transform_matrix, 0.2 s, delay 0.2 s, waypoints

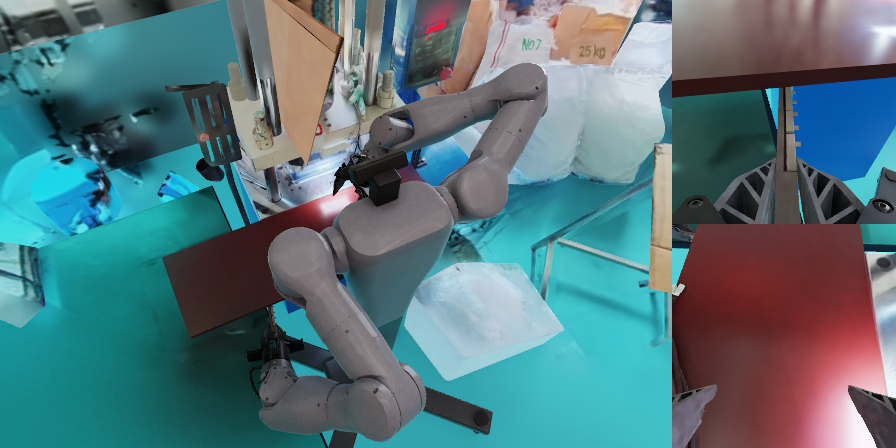R 261 -22 151, -2 57 -82, 100 4 0, 82. L 58 276 13, 86 -18 -48, -20 -98 1, 13. Camera -396 307 1159, 50 -24 -83, -43 -90 0
right matrix: -0.035 0.999 -0.024 0.261 0.820 0.042 0.571 -0.022 0.572 0.000 -0.821 0.151; gripper: 0.082
left matrix: 0.469 -0.205 0.859 0.058 -0.090 -0.979 -0.184 0.276 0.879 0.009 -0.477 0.013; gripper: 0.013

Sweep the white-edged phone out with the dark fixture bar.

right matrix: -0.031 0.999 -0.022 0.261 0.817 0.038 0.575 -0.022 0.576 0.000 -0.818 0.151; gripper: 0.083
left matrix: 0.457 -0.216 0.863 0.080 -0.100 -0.976 -0.191 0.268 0.884 0.001 -0.468 0.015; gripper: 0.000
